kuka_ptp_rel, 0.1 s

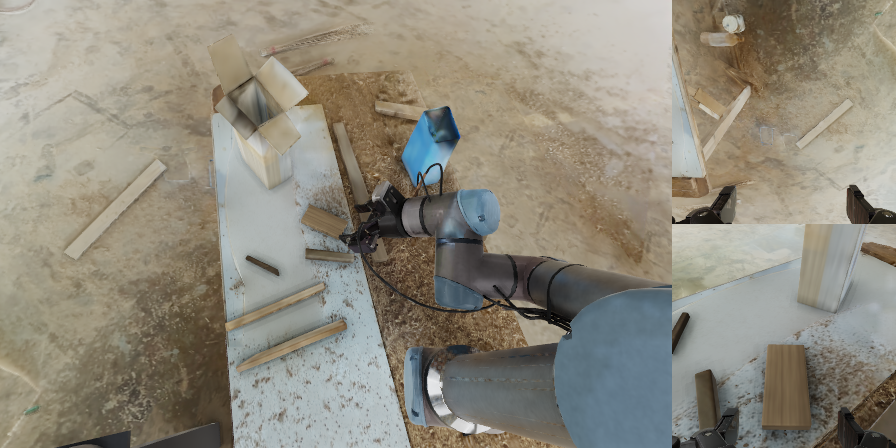R joints 75 -92 154 -170 -53 -240, 391 -179 77, 39 52 -76, 80 -61 -1, 79. L joints 72 -126 113 -104 -82 -16, 378 432 433, 47 -1 -88, 0 100 -1, 88. Camera 73 -13 773, 41 -17 -89, -21 -97 9

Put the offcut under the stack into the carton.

R: PTP_REL {A1 0.00, A2 0.13, A3 -0.04, A4 -0.10, A5 -0.01, A6 0.05}
R: GRIP(79.2)
